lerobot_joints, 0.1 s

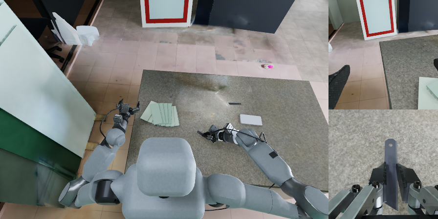R joints 15 -11 -62 123 57 -29 -35, 366 -256 74, 37 50 -79, 81 -59 1, 17. L joints 64 -47 -21 -131 -51 32 -29, 545 214 187, 96 -14 -25, -14 -99 -1, 100. Camera -100 9 1149, 52 -1 -86, 2 -100 2
{"right_j1.pos": 15.1, "right_j2.pos": -10.6, "right_j3.pos": -62.3, "right_j4.pos": 123.1, "right_j5.pos": 56.6, "right_j6.pos": -28.8, "right_j7.pos": -34.5, "right_grip.pos": 17, "left_j1.pos": 63.9, "left_j2.pos": -47.2, "left_j3.pos": -20.5, "left_j4.pos": -131.1, "left_j5.pos": -51.3, "left_j6.pos": 32.3, "left_j7.pos": -28.6, "left_grip.pos": 100}

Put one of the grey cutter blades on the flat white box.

{"right_j1.pos": 12.5, "right_j2.pos": -14.1, "right_j3.pos": -60.5, "right_j4.pos": 125.9, "right_j5.pos": 66.4, "right_j6.pos": -31.9, "right_j7.pos": -21.7, "right_grip.pos": 0, "left_j1.pos": 63.9, "left_j2.pos": -47.2, "left_j3.pos": -20.5, "left_j4.pos": -131.1, "left_j5.pos": -51.3, "left_j6.pos": 32.3, "left_j7.pos": -28.6, "left_grip.pos": 100}
